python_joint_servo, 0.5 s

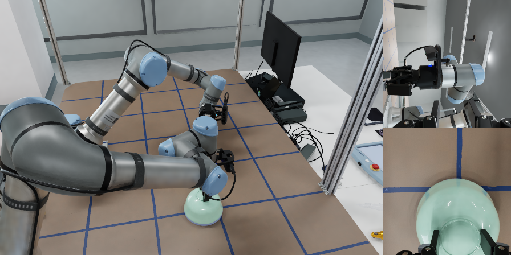R joints 115 -66 98 -123 -91 25, 500 4 90, 1 0 -100, 1 -100 0, 53. L joints -69 -140 -70 -176 39 111, 564 225 234, -23 -93 28, 8 27 96, 38. Camera 315 -687 915, 16 79 -59, 98 -20 0
right.servo_j([2.010, -1.151, 1.703, -2.144, -1.589, 0.436])
right.gripper.move(0.053)
left.servo_j([-1.196, -2.444, -1.223, -3.078, 0.673, 1.936])
left.gripper.move(0.038)

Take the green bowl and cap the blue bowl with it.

right.servo_j([2.010, -1.148, 1.705, -2.145, -1.589, 0.437])
right.gripper.move(0.018)
left.servo_j([-1.194, -2.447, -1.224, -3.075, 0.674, 1.935])
